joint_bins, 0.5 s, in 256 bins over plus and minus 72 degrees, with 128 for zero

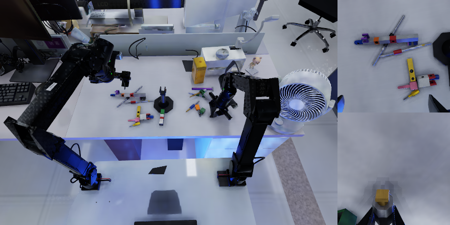R joints 0 106 68 -54 -14 66, 310 -257 21, -10 23 -97, -91 -41 -1, 17. L joints -21 86 95 -68 -8 -10, 343 189 253, 46 -7 -88, -17 -98 -1, 81. Camera -195 -25 835, 54 0 -84, -3 -100 -1

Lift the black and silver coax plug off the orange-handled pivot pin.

128 128 128 128 128 128 0 128 128 128 128 128 128 236
